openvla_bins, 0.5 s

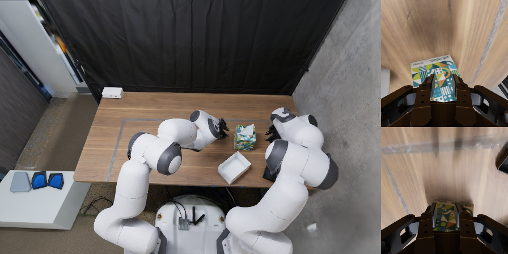R 477 58 1315, -33 26 91, -13 94 -32, 28. L 226 33 1333, 63 27 73, 9 -96 28, 28. Camera 1236, 0 -56 -83

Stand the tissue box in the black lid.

121 127 130 133 120 126 85 128 128 128 128 128 128 83
